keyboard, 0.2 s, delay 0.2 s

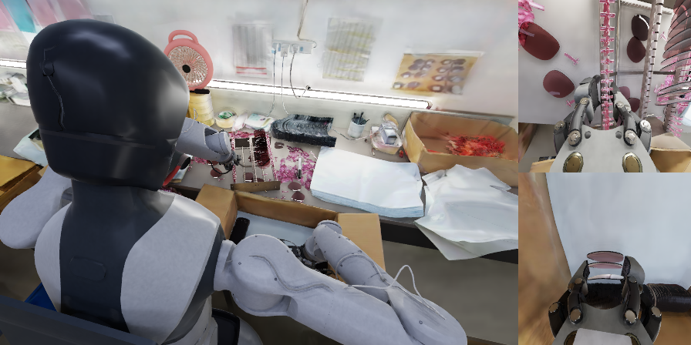R 130 867 365, -31 95 9, 25 -1 97, 59. L -110 731 770, 17 84 51, 96 -26 9, 16. Camera 935, 0 71 70, 100 0 0

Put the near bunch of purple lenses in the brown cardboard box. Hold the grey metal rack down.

R> f5 x34 L> x16
